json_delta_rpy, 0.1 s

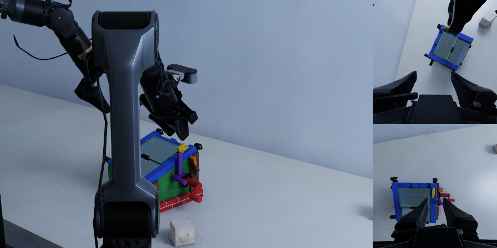R 344 -107 170, 47 -2 -88, -12 -99 -4, 36. L 333 74 220, 43 -31 -85, -90 -26 -36, 85. Camera -577 -894 577, 73 61 -31, 64 -77 0

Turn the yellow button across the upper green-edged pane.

{"right": {"position": {"x": 0.0, "y": 1.7, "z": -1.0}, "rotation": {"roll": -0.2, "pitch": 0.1, "yaw": 0.0}, "grip": 0.35}, "left": {"position": {"x": -7.8, "y": 23.1, "z": -2.3}, "rotation": {"roll": -4.5, "pitch": 1.4, "yaw": 7.9}}}
